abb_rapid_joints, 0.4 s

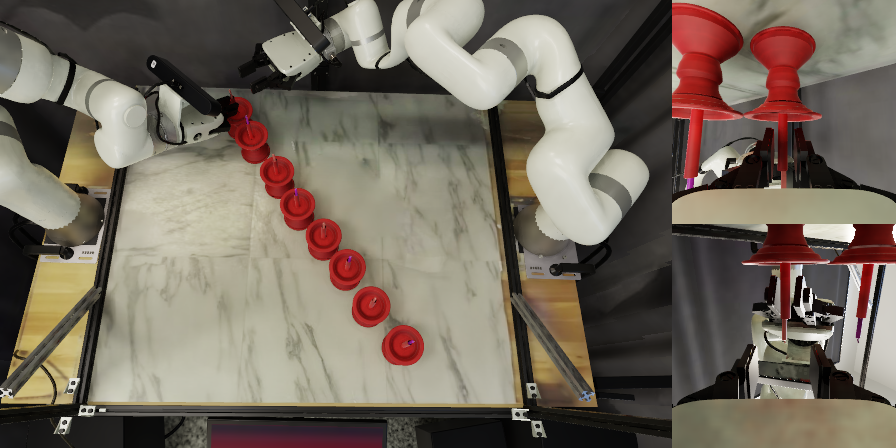R joints -43 60 -110 98 81 -131, 290 144 151, -58 82 0, -82 -58 0, 43. L joints 30 -13 -16 149 34 -164, 250 195 104, 67 -57 -48, 65 76 0, 18. Camera -341 -27 947, 35 -3 -94, 1 -100 3
T_ROB_R: MoveAbsJ [-42.7,60.1,-109.5,98.3,81.5,-130.9], vmax, fine, tool0;
T_ROB_R: g_MoveTo 43.1;
T_ROB_L: MoveAbsJ [30.3,-13.3,-16.3,149.4,34.4,-164.0], vmax, fine, tool0;
T_ROB_L: g_MoveTo 18.4;

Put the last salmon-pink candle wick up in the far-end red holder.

T_ROB_R: MoveAbsJ [-46.4,54.4,-104.8,96.0,84.4,-129.1], vmax, fine, tool0;
T_ROB_R: g_MoveTo 49.7;
T_ROB_L: MoveAbsJ [32.8,-37.6,-9.3,133.2,19.9,-143.7], vmax, fine, tool0;
T_ROB_L: g_MoveTo 49.6;
